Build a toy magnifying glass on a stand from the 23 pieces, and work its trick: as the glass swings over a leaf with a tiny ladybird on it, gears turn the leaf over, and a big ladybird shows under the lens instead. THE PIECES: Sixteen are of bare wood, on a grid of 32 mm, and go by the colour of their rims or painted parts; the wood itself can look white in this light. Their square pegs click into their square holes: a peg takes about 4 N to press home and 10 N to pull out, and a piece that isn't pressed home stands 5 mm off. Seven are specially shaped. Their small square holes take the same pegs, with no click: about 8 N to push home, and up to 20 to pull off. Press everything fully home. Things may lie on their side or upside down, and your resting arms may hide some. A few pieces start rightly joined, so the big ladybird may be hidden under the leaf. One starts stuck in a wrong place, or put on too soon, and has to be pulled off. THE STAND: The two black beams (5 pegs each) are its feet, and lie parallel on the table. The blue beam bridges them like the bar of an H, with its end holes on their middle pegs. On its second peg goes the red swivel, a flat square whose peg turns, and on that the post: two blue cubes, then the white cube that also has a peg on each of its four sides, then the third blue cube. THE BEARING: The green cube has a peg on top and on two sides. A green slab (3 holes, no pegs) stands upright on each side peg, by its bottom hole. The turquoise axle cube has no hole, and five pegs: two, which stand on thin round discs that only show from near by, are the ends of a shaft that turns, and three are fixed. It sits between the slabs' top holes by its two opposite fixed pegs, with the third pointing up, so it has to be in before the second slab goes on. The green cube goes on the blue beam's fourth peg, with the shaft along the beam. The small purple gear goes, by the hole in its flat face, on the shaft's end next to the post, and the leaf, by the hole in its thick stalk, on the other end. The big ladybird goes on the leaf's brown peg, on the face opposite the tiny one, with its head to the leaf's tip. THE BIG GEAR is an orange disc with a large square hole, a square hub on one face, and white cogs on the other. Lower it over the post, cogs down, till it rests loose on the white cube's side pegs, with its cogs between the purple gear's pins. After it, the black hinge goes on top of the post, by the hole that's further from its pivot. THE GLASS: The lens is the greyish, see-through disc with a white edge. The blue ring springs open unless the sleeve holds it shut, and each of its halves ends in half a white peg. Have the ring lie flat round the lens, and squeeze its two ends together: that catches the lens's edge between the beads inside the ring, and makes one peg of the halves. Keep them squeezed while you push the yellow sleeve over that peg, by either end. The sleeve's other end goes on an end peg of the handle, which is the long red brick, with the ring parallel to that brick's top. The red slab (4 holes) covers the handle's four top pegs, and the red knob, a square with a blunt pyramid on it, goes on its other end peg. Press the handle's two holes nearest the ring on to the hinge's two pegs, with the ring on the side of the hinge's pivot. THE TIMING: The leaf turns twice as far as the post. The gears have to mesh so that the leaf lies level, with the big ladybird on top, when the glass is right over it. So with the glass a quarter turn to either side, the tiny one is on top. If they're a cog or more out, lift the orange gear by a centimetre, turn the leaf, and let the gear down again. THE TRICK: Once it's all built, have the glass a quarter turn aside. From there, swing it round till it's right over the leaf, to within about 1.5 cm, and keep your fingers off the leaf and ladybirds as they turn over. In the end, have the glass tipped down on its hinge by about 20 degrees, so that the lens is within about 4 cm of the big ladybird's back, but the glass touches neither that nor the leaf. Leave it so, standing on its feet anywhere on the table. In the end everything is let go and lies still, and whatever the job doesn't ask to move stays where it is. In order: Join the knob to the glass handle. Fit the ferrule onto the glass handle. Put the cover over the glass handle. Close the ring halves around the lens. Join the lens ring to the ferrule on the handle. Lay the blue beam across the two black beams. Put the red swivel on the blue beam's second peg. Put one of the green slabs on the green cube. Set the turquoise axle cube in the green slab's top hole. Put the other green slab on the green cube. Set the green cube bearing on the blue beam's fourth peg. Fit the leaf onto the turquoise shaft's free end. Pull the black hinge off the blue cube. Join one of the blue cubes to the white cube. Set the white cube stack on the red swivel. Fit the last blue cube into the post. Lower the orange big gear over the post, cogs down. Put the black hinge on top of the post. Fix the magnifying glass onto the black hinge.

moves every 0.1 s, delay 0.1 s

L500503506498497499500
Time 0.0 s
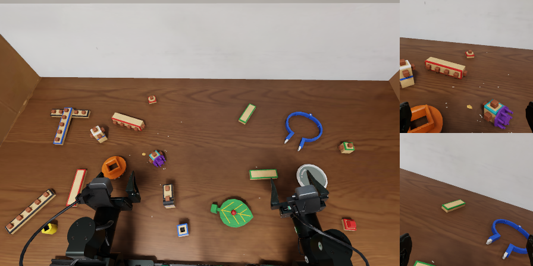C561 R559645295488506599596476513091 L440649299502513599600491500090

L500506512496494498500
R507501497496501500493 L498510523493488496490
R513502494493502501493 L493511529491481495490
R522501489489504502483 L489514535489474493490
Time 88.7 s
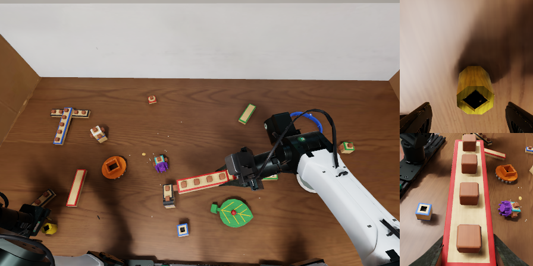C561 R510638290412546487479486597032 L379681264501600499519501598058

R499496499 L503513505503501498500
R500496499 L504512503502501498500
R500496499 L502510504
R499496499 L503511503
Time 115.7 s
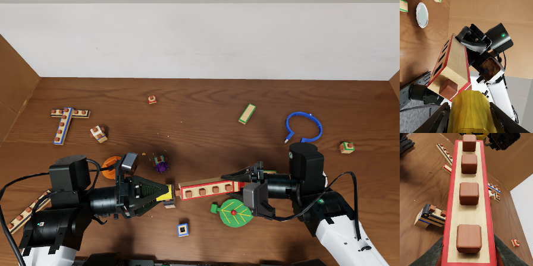C561 R512634285403523511495441580031 L481622278597514518512401510029

R502502501 L501515500495499502490
R501502501 L501515500495499502490
R501502501 L501515500495499502490
R502502501 L501516500495499502490
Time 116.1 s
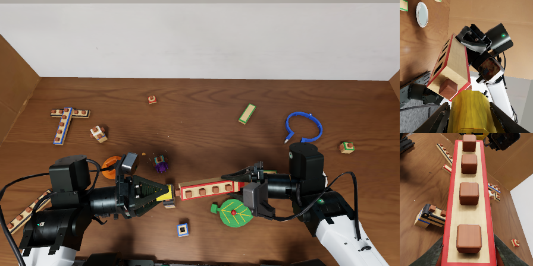C561 R512634285403523511495441580031 L481622278597514518512401511029

R502502501 L501516500496499502490
R502502502 L500516499496499502490
R501502501 L500515499495499502490
R501502501 L500515499495499502490
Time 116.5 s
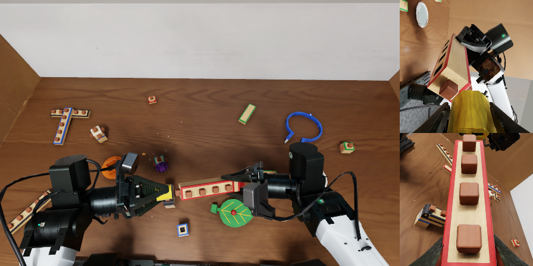C561 R512634285403523511495441580031 L481622278597514518512401511029

R502502501 L500515500496499502490
R502502501 L500514500497499502490
R501502501 L500514500496499502490
R501502501 L500514500496499502490
R502502501 L500514500496499502490
R502502501 L500514500496499502490
R501502501 L500514500496499502490
R501502501 L500513500497499502490
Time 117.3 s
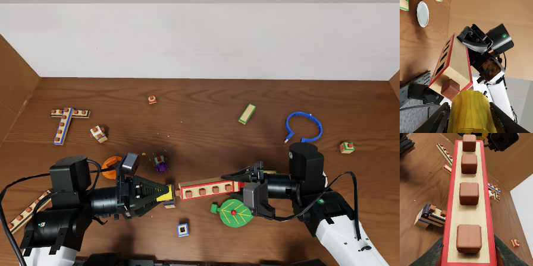C561 R512634285403523511495441580031 L481623278597514518512402512029

R502502501 L501509500
R502502501 L501505499
R501502501 L501504500
R501502501 L500502500
